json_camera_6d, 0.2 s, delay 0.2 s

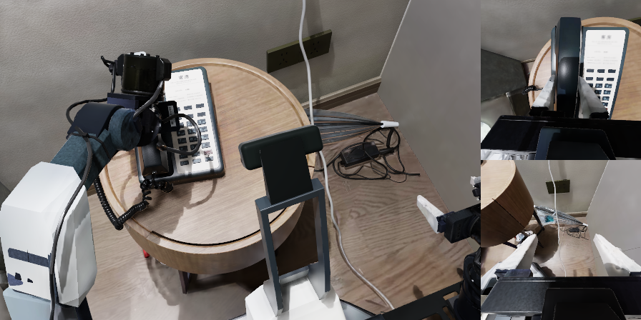R 362 58 914, -31 -52 79, 94 -29 18, 101. L -161 -74 915, -11 -15 98, 99 -15 8, 38. Camera 877, 0 -42 -91
{"right": {"position": [0.362, 0.058, 0.914], "rotation": [-0.135, -0.804, -0.580, 0.941, -0.288, 0.180], "gripper": 0.101}, "left": {"position": [-0.161, -0.074, 0.915], "rotation": [-0.134, -0.978, -0.159, 0.985, -0.148, 0.085], "gripper": 0.038}}

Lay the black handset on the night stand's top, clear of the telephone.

{"right": {"position": [0.362, 0.058, 0.914], "rotation": [-0.135, -0.804, -0.580, 0.941, -0.288, 0.180], "gripper": 0.101}, "left": {"position": [-0.159, -0.088, 0.895], "rotation": [-0.144, -0.972, -0.185, 0.984, -0.160, 0.078], "gripper": 0.024}}
